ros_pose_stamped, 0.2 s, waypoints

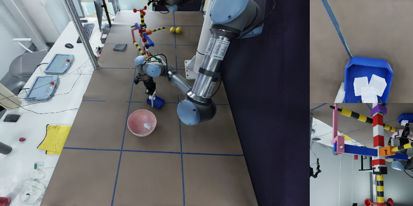R 446 -220 479, 47 86 -22, -88 48 1, 44. L 412 377 79, -26 17 -95, -36 -93 -7, 20. Camera 360 1117 1016, 3 -58 -82, -100 -4 -2
right_pose: {position: {x: 0.4459, y: -0.2201, z: 0.4789}, orientation: {x: -0.396, y: 0.673, z: 0.321, w: 0.536}}
right_gripper: {position: 0.0441}
left_pose: {position: {x: 0.4120, y: 0.3767, z: 0.0791}, orientation: {x: -0.972, y: 0.176, z: 0.146, w: 0.060}}
left_gripper: {position: 0.0198}

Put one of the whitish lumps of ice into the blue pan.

right_pose: {position: {x: 0.4458, y: -0.2203, z: 0.4791}, orientation: {x: -0.395, y: 0.673, z: 0.321, w: 0.537}}
right_gripper: {position: 0.0445}
left_pose: {position: {x: 0.4101, y: 0.3786, z: 0.0694}, orientation: {x: -0.972, y: 0.172, z: 0.147, w: 0.060}}
left_gripper: {position: 0.0000}
